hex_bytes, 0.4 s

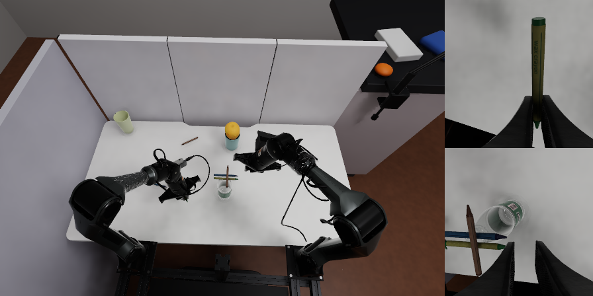R 101 768 380, -28 95 15, 95 30 -9, 16. L -144 911 326, 12 99 -6, 86 -7 51, 7. Camera 1005, 1 86 52, 100 -1 0

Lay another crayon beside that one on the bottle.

98B9D180A79D861865D8A7CF82B66F7A37E3852FFF
